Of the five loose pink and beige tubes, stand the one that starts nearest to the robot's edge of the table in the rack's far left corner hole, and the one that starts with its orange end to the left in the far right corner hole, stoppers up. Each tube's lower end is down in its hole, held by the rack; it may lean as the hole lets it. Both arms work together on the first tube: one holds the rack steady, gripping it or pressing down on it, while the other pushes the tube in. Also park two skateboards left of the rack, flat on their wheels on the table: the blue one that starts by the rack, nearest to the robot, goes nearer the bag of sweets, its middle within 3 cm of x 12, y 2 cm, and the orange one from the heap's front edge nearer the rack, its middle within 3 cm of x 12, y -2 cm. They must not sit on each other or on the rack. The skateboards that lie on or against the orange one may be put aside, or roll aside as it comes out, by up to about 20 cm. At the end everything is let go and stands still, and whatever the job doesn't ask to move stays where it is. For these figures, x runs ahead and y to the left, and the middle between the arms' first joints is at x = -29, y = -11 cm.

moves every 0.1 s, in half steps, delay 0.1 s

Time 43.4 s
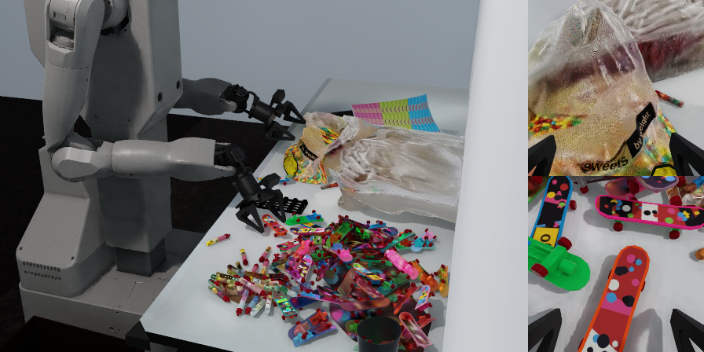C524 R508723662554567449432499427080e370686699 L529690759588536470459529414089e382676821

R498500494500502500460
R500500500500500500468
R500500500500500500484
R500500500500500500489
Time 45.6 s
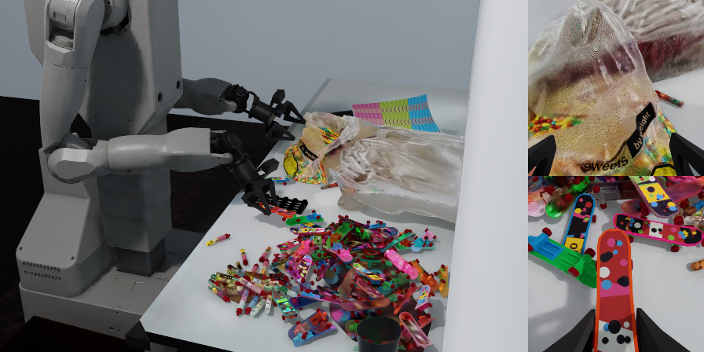C524 R507713666559567455440499420032e367686696 L529690759588536470459529414089e382676821

R495492561500462500490 L503498495501506502500
R496490550498462501490 L503494489500512506495
R497490549496462501490 L507488483501518508495
R497494560497464499490 L510482480501522510490
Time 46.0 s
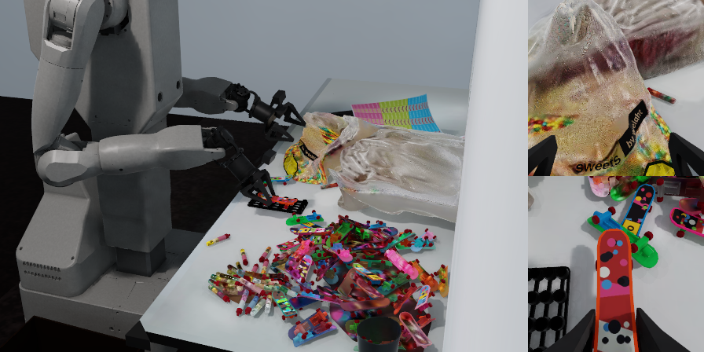C524 R507712679568568472463500407032e362685688 L528691757585540465452528416086e385676823

R500494570499466498490 L513478481501522510493
R498498551498476501490e505498439 L510482486500516506500
R500498551498478501490e510498442 L510484486500516506494
R502498556497476499490 L507486483501518508494
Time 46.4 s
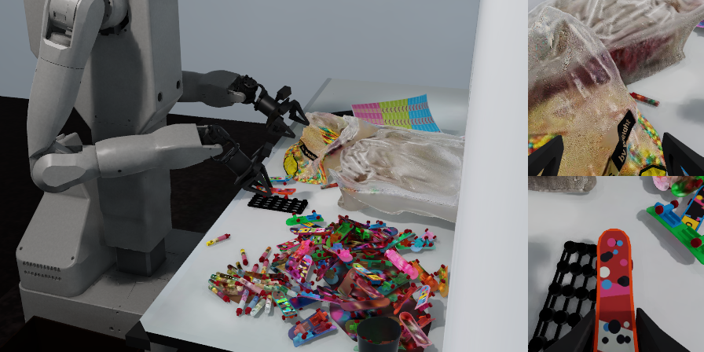C524 R506712693572568488483500401032e361685677 L530688753577545454440524424076e394676829

R499498568497474499490 L506486481501520508500
R497504573499474498490 L509484484503518508494
R499504574499474498490e527498455 L509486482501518510494
R501504567497476499490e535498453 L509486484501518508500
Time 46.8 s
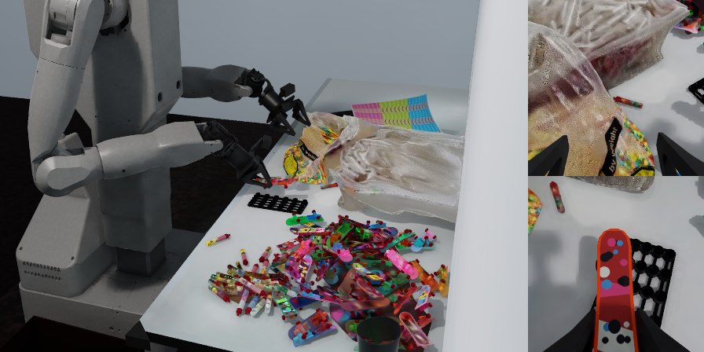C524 R506712708574567501501501400032e364685670 L530686749567550445429520432067e402675835

R506518557497480499490 L511486482501520508493
R511528553497486499490 L511486482501522510493
R507530546498490501490 L509488484501518508500
R507536540500494500490e525502494 L514484485501520508494
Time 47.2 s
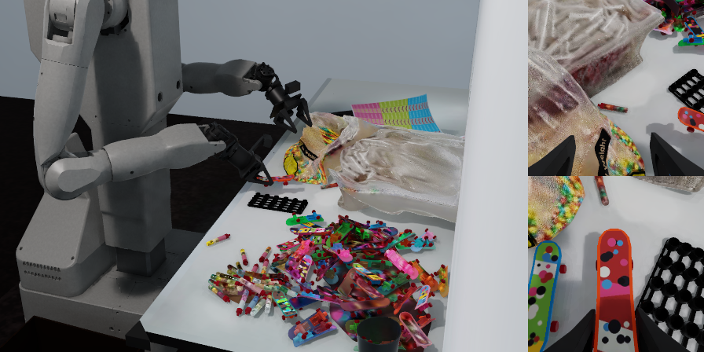C524 R506716719573568510514499401032e370685665 L532683745555554436419515443058e413674839

R511544526e525502492 L509486478502524512494
R510536511 L510484473503528514490
R507520496 L518474479502528512494
R502506499500500500514 L519478481502524512492
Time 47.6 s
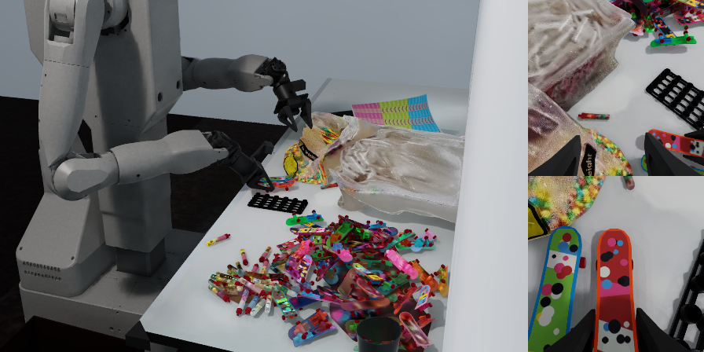C524 R507724724573568511516499401032e373685665 L531682740536559428409506459048e426672843

R500502500502498499511 L519480487503520509495
R498484501502498499508 L511488488502514506495e554478518
R497470499 L506492494501508502500e535482516
R497466499e509496482 L504498501501504502500
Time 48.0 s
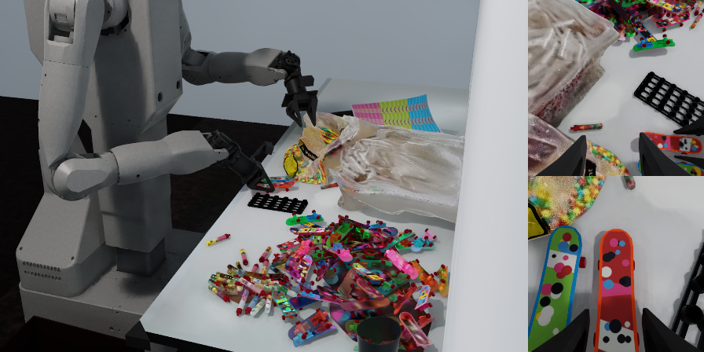C524 R507723724573567512517499401041e373685664 L534678737524561425404501471040e439668846

R500478500e510496480 L504500501
R499484496
R498484494
R497482499 Le508490510
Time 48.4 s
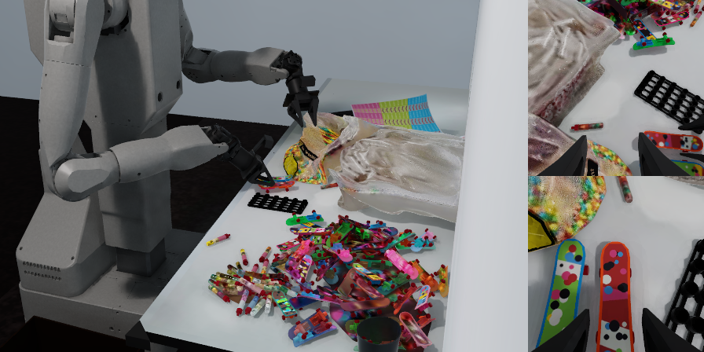C524 R507718724573567512517500401041e374685662 L534678737523562425404501471040e441667847

R498482501 Le508490512
R497484499e513496481
R497484499e513496477 L503498503
R499488498
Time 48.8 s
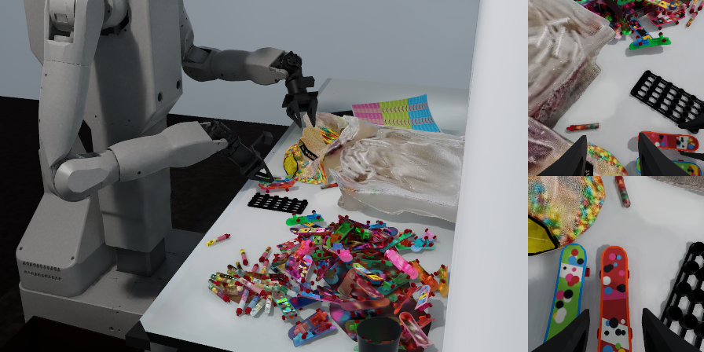C524 R506715724573568512516500401041e375684661 L533679737521562424404499472040e442666848

R503492495
hold
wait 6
R493500492 L496500489500504500500
R485500486 L493502479502508499500
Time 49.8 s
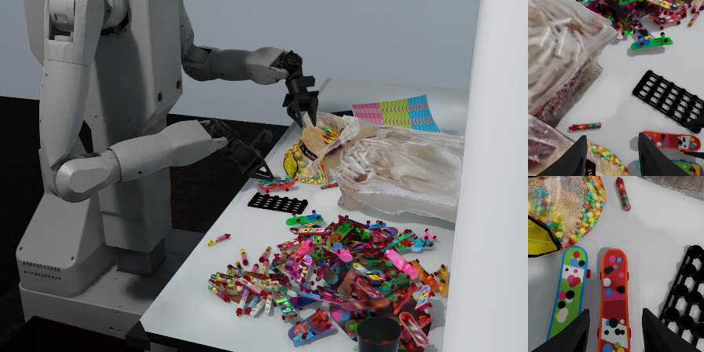C524 R506714724573567512517500401041e375684658 L534678737522562424404500472040e442665848

R466504467499496496491 L489504455504516499500
R449508456501494496491e459470421 L485504437504522501500
R457512459499496498495e468472430 L493498454502516499500
R458514455497496499490 L499492454503514497495
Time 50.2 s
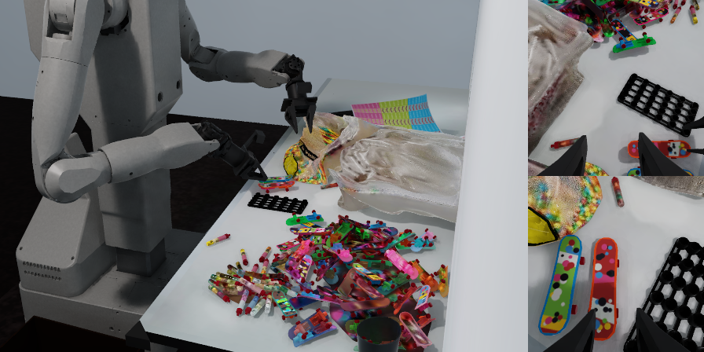C524 R501713718575565514519500402032e370681650 L530680728512563424401499484040e449665846

R455504460500496494490 L492502444506518498495e554492478
R443504456503494495494 L482504426504526499500e565492466
R456514462 L495492453501516497500
R460512461497496499491 L503492457501514497500
